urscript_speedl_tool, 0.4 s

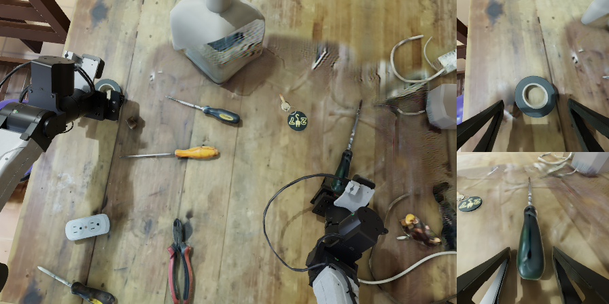R 299 730 76, 29 57 77, 93 1 -36, 63. L -284 700 292, 14 82 56, 97 0 -23, 97. Camera 744, 4 98 21, 100 -4 0

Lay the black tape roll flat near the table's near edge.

speedl(in_tool([-0.012, -0.004, -0.019, -0.01, -0.14, 0.04]), a=5) # right
rq_move(88) # right
speedl(in_tool([-0.008, -0.002, 0.027, 0.00, 0.01, 0.00]), a=5) # left
rq_move(2) # left
